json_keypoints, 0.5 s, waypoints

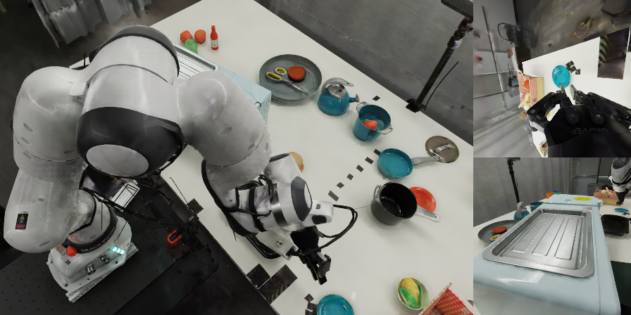R 350 -470 94, -17 -72 -68, 8 67 -73, 20. Camera 78 -449 971, 35 38 -86, 74 -68 0
{"arm": {"points": [370.0, -384.4, 175.7, 348.1, -483.8, 109.1, 351.5, -456.8, 79.8]}}

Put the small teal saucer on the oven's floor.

{"arm": {"points": [370.4, -417.2, 139.7, 344.5, -512.4, 68.5, 351.8, -484.9, 40.3]}}
